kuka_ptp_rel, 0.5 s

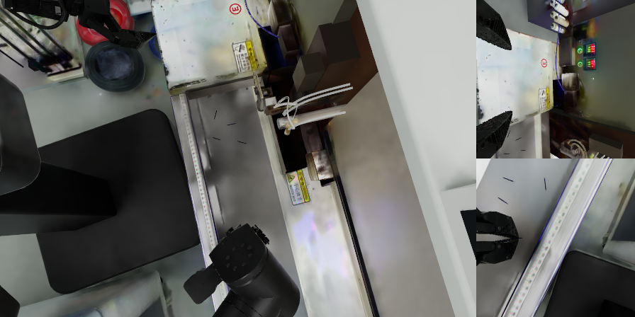R joints -16 -52 41 -98 94 -69 36, 269 -303 15, 1 0 -100, -33 94 0, 0. L joints 60 9 5 -145 5 25 -5, 268 219 179, 81 -14 -57, -17 -99 1, 95. Camera 280 -243 887, 6 15 -99, 94 -34 0

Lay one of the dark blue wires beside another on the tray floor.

R: PTP_REL {A1 0.18, A2 -0.94, A3 -0.78, A4 -1.29, A5 -2.08, A6 -0.46, A7 1.14}
R: GRIP(0.0)
